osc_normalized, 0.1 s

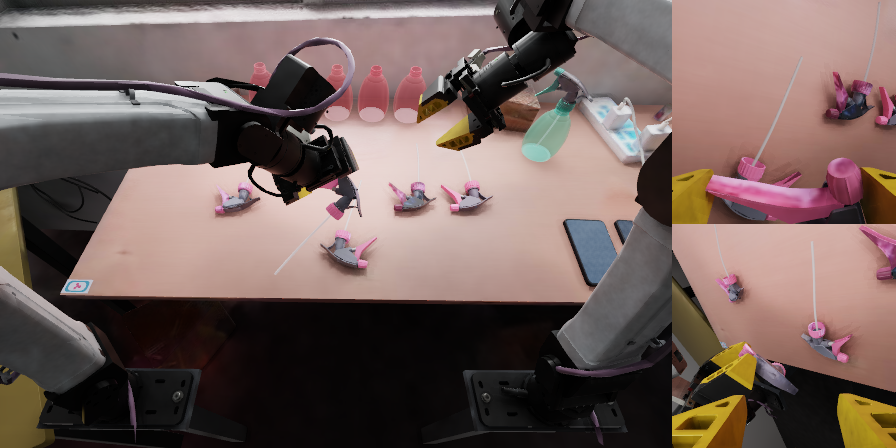R 352 -158 223, 3 66 -75, -29 -71 -64, 47. L 311 12 150, 47 -37 -81, 14 -87 48, 71. Camera -80 -6 558, 59 0 -81, 0 -100 0

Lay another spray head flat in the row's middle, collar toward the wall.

[0.011, 0.049, 0.035, 0.098, 0.043, 0.014, 0.02, -0.001, 0.005, 0.032, -0.034, -0.086, -0.058, 0.36]
